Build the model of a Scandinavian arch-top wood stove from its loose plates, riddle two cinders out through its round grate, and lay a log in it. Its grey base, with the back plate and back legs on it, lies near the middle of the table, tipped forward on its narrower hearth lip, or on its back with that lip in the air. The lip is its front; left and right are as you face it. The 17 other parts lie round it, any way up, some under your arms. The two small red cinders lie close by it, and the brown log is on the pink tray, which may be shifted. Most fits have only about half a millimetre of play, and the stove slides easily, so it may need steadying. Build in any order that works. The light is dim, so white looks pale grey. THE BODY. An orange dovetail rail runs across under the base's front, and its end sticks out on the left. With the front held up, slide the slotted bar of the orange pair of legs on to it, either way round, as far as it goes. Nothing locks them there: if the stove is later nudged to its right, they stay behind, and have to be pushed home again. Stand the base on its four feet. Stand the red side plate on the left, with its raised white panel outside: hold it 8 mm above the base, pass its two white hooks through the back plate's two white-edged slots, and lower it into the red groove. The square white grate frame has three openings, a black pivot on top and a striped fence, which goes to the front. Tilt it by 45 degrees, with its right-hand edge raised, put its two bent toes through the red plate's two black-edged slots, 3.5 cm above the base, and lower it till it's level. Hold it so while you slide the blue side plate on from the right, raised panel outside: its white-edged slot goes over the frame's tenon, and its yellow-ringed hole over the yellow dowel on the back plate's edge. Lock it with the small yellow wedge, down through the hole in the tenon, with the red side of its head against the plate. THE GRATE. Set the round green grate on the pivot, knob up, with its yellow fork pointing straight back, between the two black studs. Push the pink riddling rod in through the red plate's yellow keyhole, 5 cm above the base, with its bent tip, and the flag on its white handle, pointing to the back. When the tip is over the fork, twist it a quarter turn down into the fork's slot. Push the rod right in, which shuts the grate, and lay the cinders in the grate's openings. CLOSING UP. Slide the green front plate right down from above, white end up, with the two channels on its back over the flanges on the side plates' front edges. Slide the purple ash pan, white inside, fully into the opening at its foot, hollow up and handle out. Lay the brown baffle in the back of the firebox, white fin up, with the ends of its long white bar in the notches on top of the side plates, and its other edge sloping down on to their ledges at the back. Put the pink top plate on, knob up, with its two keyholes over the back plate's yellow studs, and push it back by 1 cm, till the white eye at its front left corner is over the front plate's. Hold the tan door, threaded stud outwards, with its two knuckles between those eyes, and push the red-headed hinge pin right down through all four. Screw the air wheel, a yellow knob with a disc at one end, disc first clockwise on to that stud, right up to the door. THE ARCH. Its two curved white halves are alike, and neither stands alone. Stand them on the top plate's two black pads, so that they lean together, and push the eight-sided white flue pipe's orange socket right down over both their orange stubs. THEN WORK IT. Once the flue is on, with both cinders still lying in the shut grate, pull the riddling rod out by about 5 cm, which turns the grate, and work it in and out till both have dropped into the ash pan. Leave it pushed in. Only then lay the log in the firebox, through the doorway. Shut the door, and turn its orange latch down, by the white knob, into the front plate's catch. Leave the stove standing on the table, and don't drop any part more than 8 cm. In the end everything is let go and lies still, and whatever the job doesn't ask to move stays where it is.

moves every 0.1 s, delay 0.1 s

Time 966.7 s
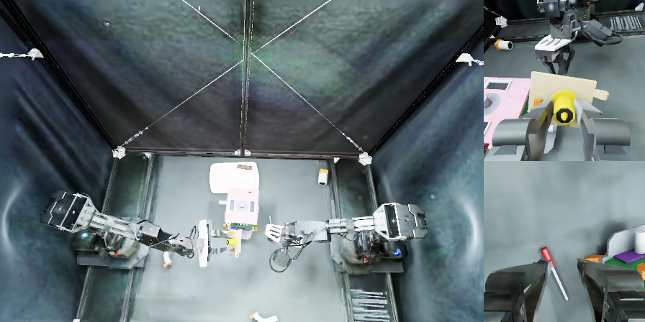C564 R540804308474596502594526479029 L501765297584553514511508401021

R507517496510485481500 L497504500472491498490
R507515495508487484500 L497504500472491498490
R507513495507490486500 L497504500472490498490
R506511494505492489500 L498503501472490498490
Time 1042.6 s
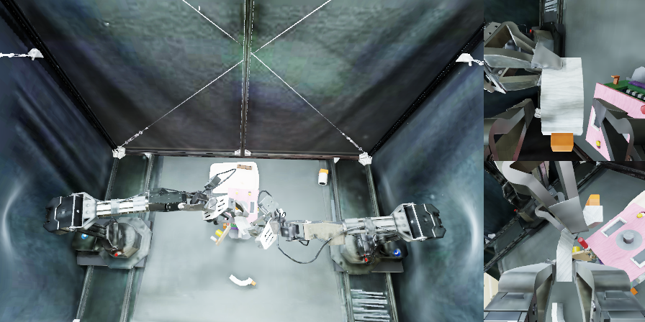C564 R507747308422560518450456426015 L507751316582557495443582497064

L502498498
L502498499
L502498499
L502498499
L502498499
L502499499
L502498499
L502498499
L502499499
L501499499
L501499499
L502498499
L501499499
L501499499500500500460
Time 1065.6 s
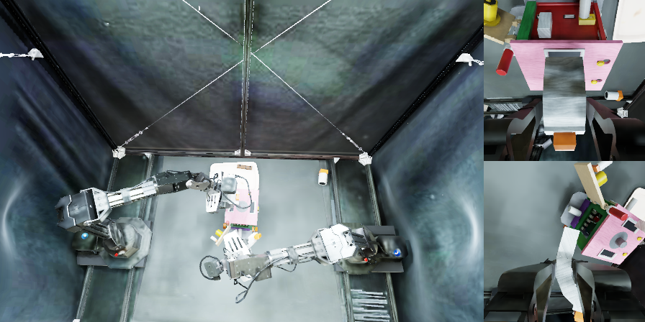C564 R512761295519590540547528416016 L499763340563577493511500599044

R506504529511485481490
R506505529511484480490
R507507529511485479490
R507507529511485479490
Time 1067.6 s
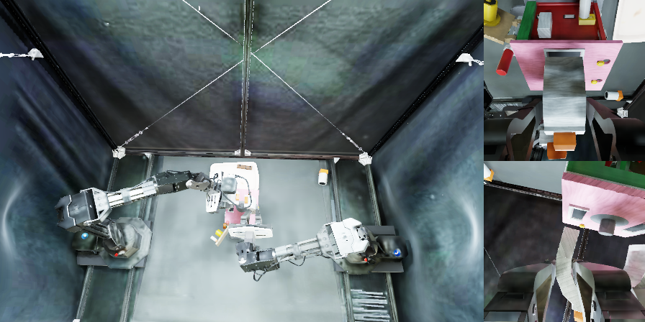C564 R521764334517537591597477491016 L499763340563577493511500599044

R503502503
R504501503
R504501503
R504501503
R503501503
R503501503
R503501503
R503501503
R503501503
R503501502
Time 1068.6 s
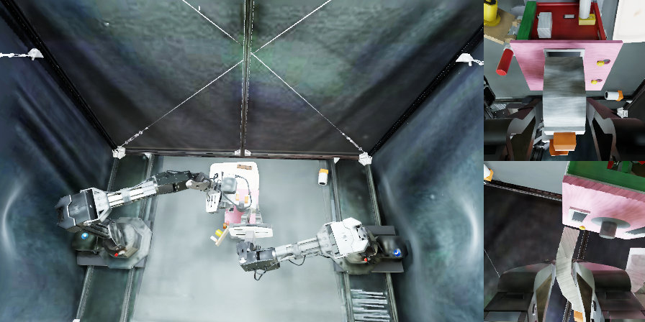C564 R522765334517536592597476491016 L499763340563577493511500599044

R502500501
hold
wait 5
R497503501 L503504499
R495504502501500501490 L506507498500501501490
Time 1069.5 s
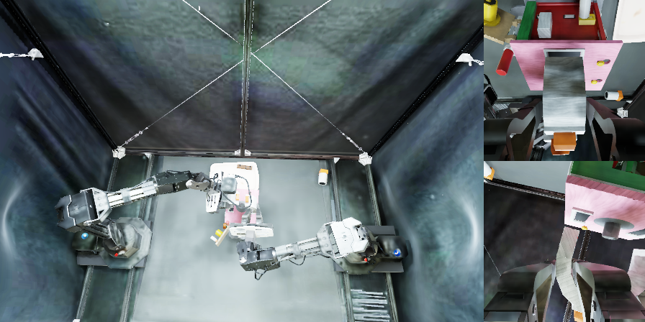C564 R522765334518535592597476491016 L499763340563577494511500599044

R493505503 L507511497
R493508503501501501490 L507511498
R492510503 L508510497
R492511503 L508509497
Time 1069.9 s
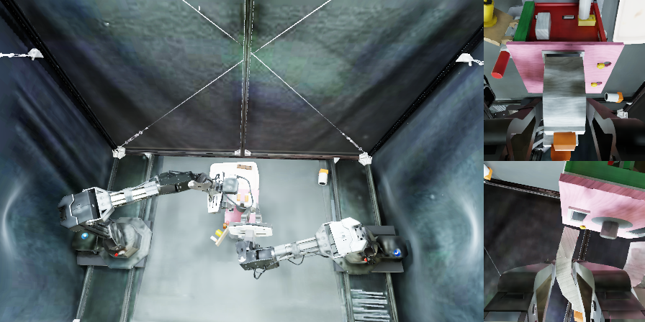C564 R521765335518534592597477490016 L501765340563578494510500599044

R493509502 L506508497
R495507501 L504505497
R495505501 L503504497
R497506500501500499490 L502502498
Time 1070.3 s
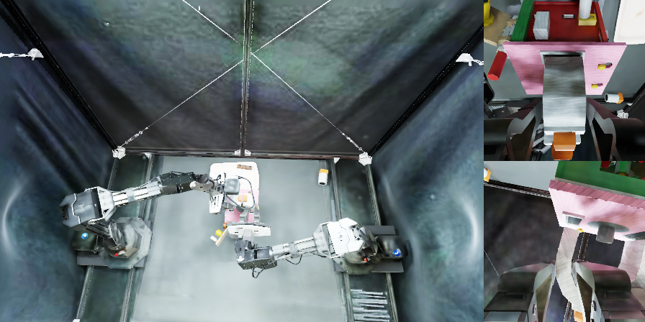C564 R520767336518534592597478489016 L502767340563577494510500599044

R499507501 L501501500501500500490
R498506500
R499506501
R499506500
R498507500 L501502498
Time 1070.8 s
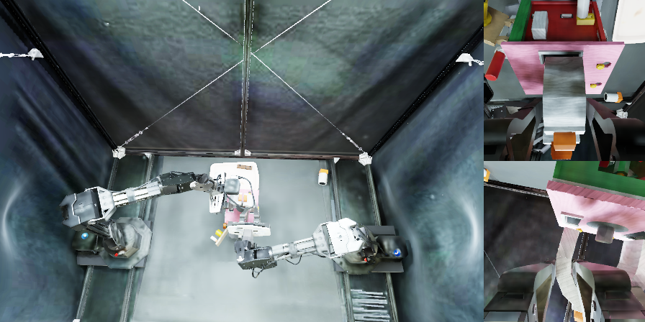C564 R520767336518534592597478489016 L502767340563577494510499599044

R499506500 L501502498
R498506500
R498506500
R499506500
R499506500
R499506500
R499506500
R499506500
R499505500
R499503500
R499502501
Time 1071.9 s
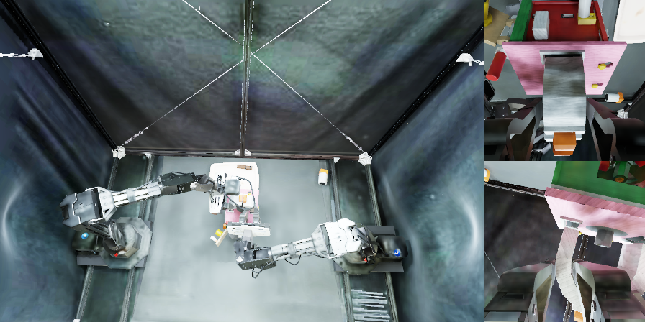C564 R520768336518533593597477489016 L502767340563577494511499599044

hold
hold
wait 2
R498500500 L501503498500501501490
R497500500 L502506496499501502490
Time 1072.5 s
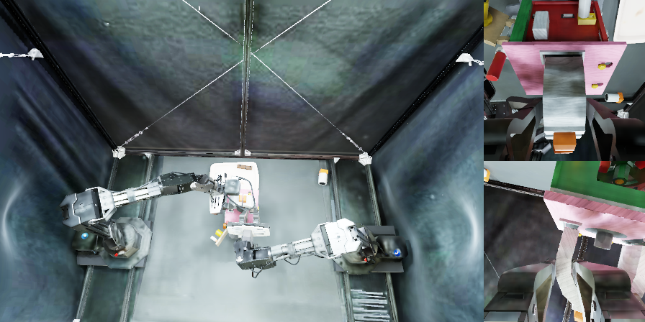C564 R520769336519533593597477489016 L502767340563578494511499599044

R498502499 L501509495
R500503500 L499509496500501502490
R500504499 L498508497
R499504499 L498509496
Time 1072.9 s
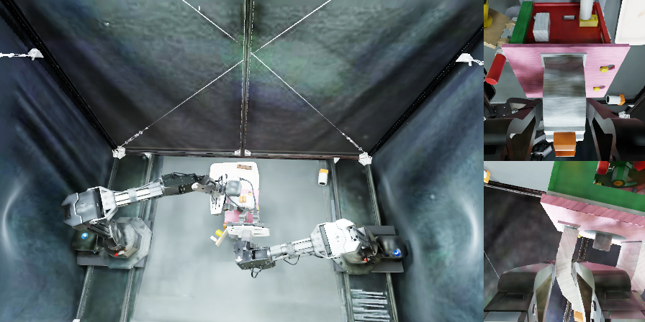C564 R520769336519533592597477488016 L502768340562578494511499599044

R500505500 L498511497
R500505500 L498510497
R500504500 L498510497
R499504499 L498506498
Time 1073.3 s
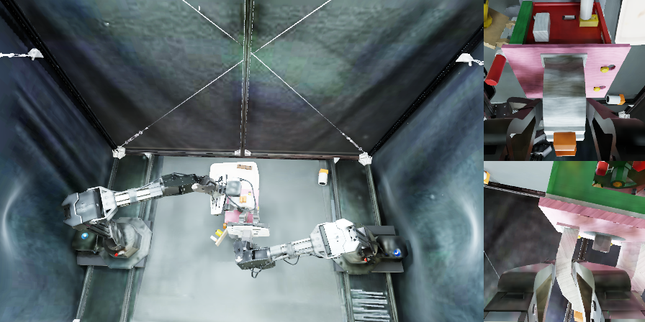C564 R520770336519532593597478488016 L503769340562578494511499599044

R499504499 L498504500500500501490
R499504500 L499501500
R499504499 L499502501
R500504500 L499502500
R500504500 L499502500
R499503499 L499502500
R499504500 L499502500
R499504500 L499502501
R499504500 L499502500
R499504500
R499504500 L499502500
R499504499 L499502500
R500503500
R500503500
R500503500
R500504499
R499504500
R498503499 L498503501
R496501499499501500490 L497507501499501500490
R496502499 L497507502
R497502499 L497507500
R497501499 L497506500
R498502500499499499490 L498504501
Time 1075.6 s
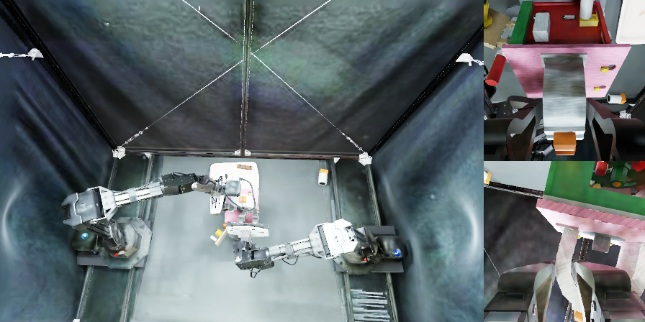C564 R520770336520532593597478487016 L503769340563578493512499599044

R499503500 L500501501501500500490
R499504500 L499503501
R499503500 L499503501
R499503500 L499503502
R499504500 L499503502
R499503500 L499502502
R499503500 L499502502
R499503500 L499502501
R499503500 L499502501
R499503500
R499504500 L499502501
R499503500 L499503500
R499504500 L499502501
R499503500 L499503501
R498501499 L499503501
R497498499
R497499499499500499519 L499502501
R497498499499500499519 L499502501
R498498500499500500515 L499502501
R499496500 L499503501
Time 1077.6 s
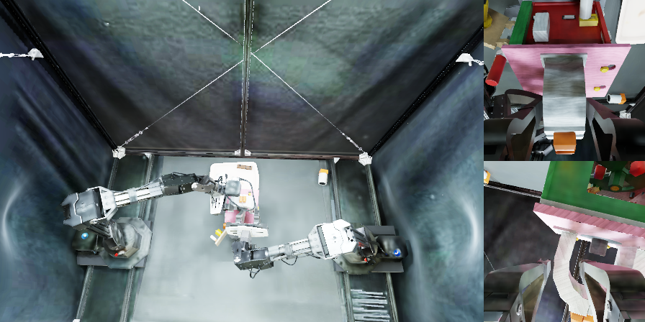C564 R519771336520533592596476488033 L503769340563578493512499599044

R500495499
R500495499 L499502500
R500495499
R500495499
R500495499 L499502500
R501497499 L499502501
R502498500 L499502501
R502498500 L499502500
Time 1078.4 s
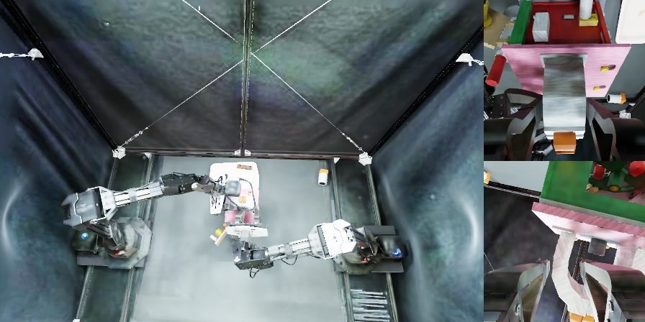C564 R519771336520533592596476488033 L503769340563577493512499599044

R502498500
R502498500
R502498500 L499502500
R502498500
R501497500 L499502500
R501498500
R501497500
R501497500
R501497500
R500497500
R500497500
R501497500
R500497500 L500500500500500500522
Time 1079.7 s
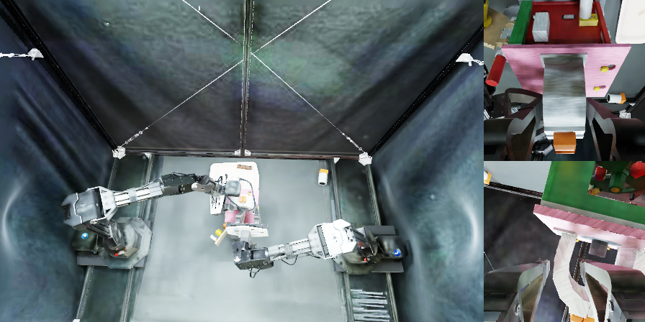C564 R519771336520533592596476488033 L503769340563577493512499599044

R500497500 L500499500500500500522
R500497500 L500500500500500500518
R501498500 L501496500
R500497500 L501496500
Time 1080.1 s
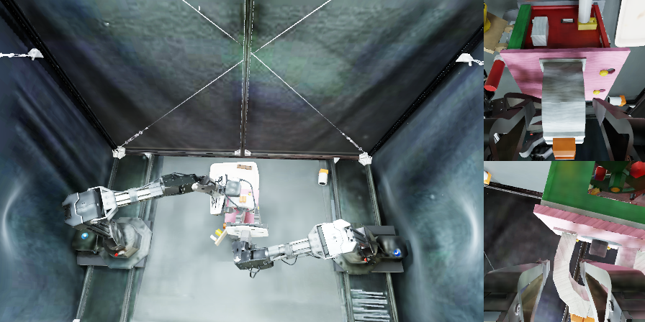C564 R519771336520533592596476488033 L502770340562578494512498599063

R500498500 L501495500
R500498500 L501495499
L501495499
L501495500
L501496500
L501496500
L500497500
L500497500
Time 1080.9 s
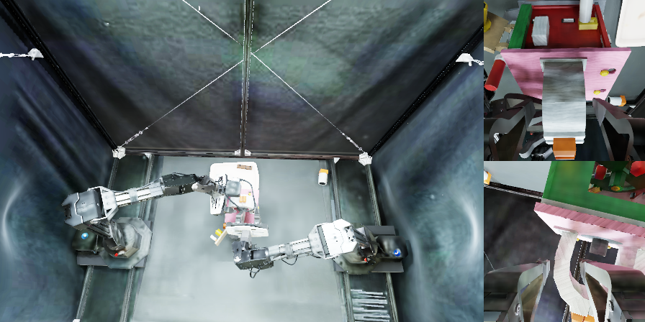C564 R519771336520533592596476488033 L502770340562578493512499599063

L501497500
L500497500
L500497500
L500497500
L500497500
L500497501
R499498496 L497492501
R498497491 L493488502
R496495484 L487481502
R494494478 L483478503
R492493470 L480475504
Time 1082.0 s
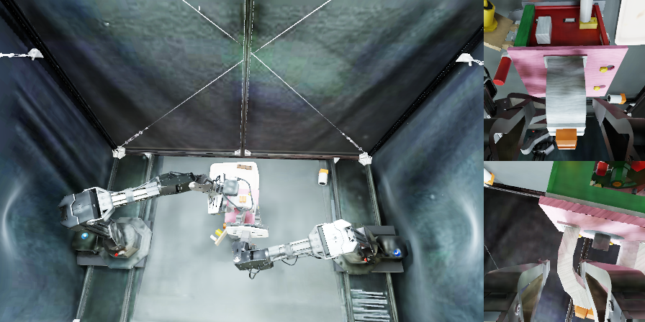C564 R520768334521533592596478486033 L499765340562578493513499599063

R491494466 L477474504
R492486469501498498529 L480487506507495498500
R493478473501498497529 L484500508515491496500
R502462488501499498516 L487514507520490492500
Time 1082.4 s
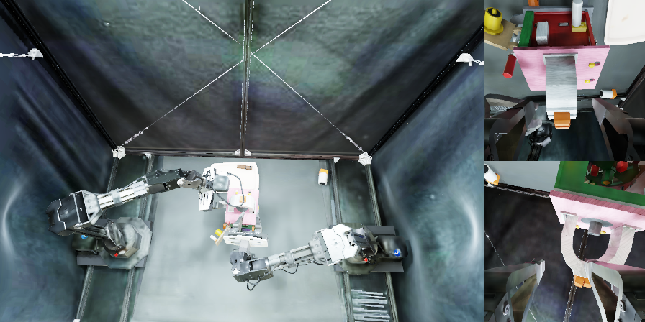C564 R518763325521533592596477486052 L492759342564577500508494599063

R510450500 L490520504522493489500
R525457514491501504500 L489524505521497486500
R535471522482503507500 L489527507520501484500
R548489533477504507500 L488530506514505481472
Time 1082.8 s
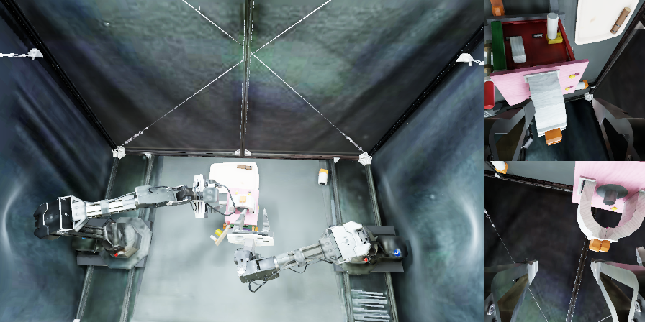C564 R523749325520539590597478488061 L488765345573564524495470595063

R556500538476504507500 L489525507510505483472
R538504525484502504500 L490520505503506487484
R538506525484502504500 L490522504494509490500
R545509528480502504500 L489528501489514490500
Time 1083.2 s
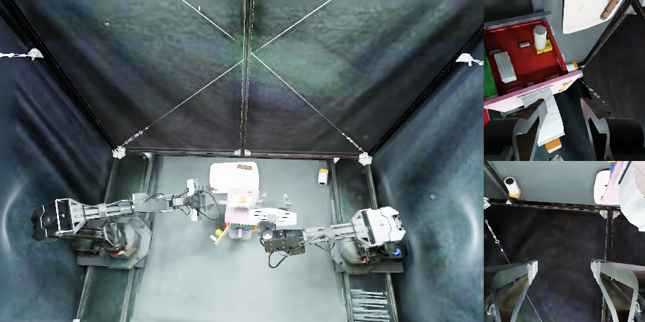C564 R541746337520563575598484487061 L485772348587544524492464593036

R557507538477504506500 L488531500484515492500
R560507541476505507500 L488529500479514494500
R559509539475504507500 L491525498480512497500
R558510538475504507500 L493520497482510498500
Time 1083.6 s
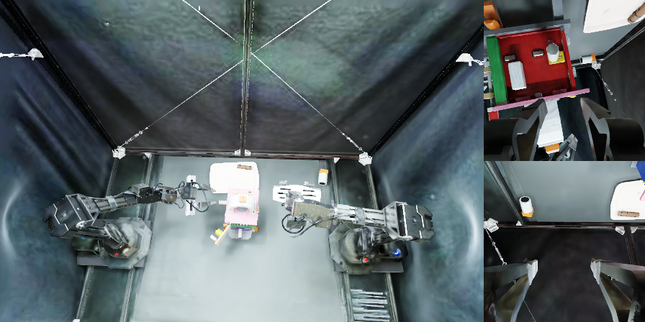C564 R563746351516583553598489486061 L482781349593537502504485599036

R557510538475505507500 L493522499487507499500
R557509539475505508500 L493526503491505499500
R556510538474505508500 L494526503495503500500
R554509539474506509500 L496523503497501500500
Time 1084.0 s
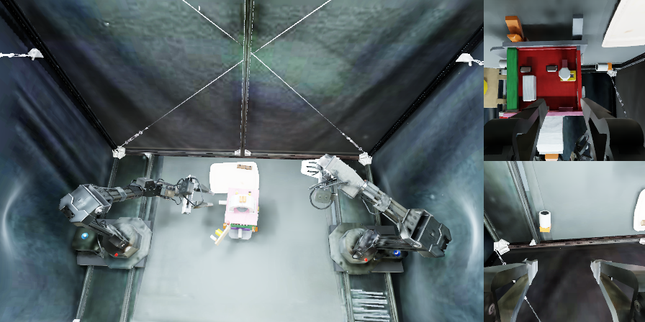C564 R583747362511595529598493484061 L480787349593536492510496599036

R544518535475506509500 L498515500
R537528531476505508500 L498509499
R523544524484503505500 L498506499
R515556519492501503500 L498505499
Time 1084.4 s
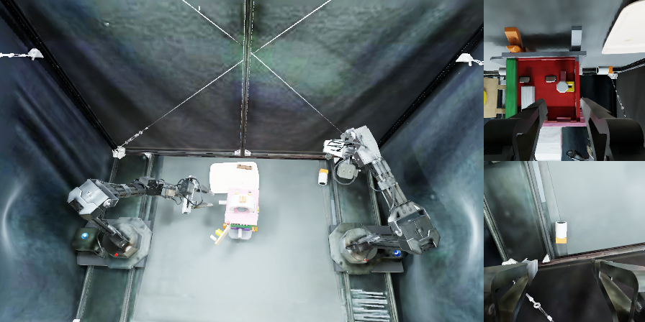C564 R602753374502600501597498478061 L480791349593535491511497599036

R504571511496499502500 L498505499
R500580506497500501500 L498505499
R498586502496500500500 L498505499
R497587501496500500500 L498505499
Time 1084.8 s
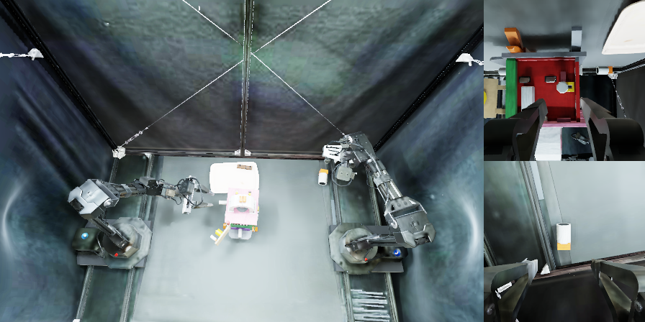C564 R603776376501600500598499478061 L480791349593535491511497599036

R498577500497500500500 L498505499
R498567499497500500500 L497505499
R498554498497500500500 L498504499
R498547497497499500500 L498505498
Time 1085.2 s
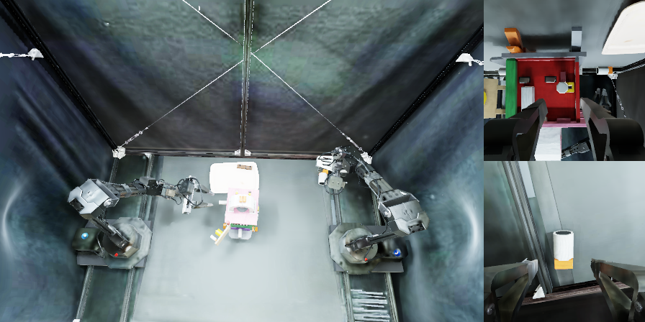C564 R603797377501600500598499478061 L480791350593535491511497599036

R498538497497499500500 L498504498
R498532497497500500500 L498504498
R499522496496500500500 L498505498
R499516495496500500500 L498504498
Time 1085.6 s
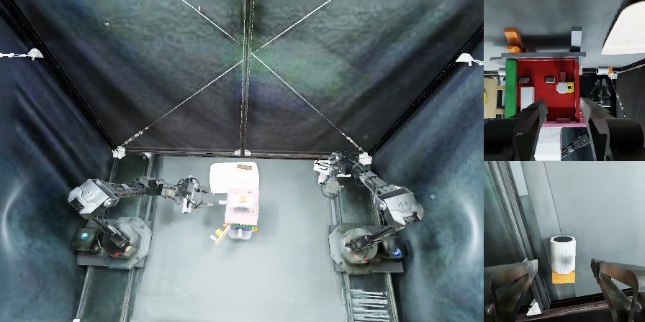C564 R603805377500600500598500478061 L480791350593535491511497599036

R499512495496500500500 L498504498
R499511496497500499500 L498505499
R499511496497500499500 L498504498
R499511496497500500500 L498504499
R499511495496500500500 L498504498
R499510496497500500500 L498504498
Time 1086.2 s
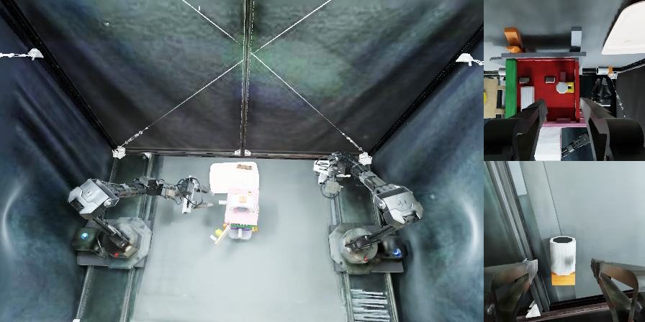C564 R603805377500600500598500478061 L480791350593535491511497599036

R499511496496500500500 L498504499
R498510495496500500500 L498504498
R499510496497500499500 L498504498
R499510496497500499500 L498504498
R499510496497500500500 L498504498
R499510496497500500500 L498504499
R499510496497500500500 L498504498
R499510496497500500500 L498503499
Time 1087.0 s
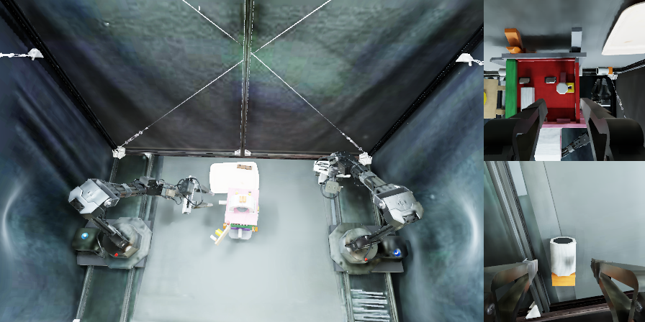C564 R603806377501600500598499478061 L480791349593535491511497599036

R499510496497500500500 L498503499
R500518497496500500500 L498503499
R501524499496500500500 L498503498
R502524499497501500500 L498503499
R502523498497501499500 L498503498
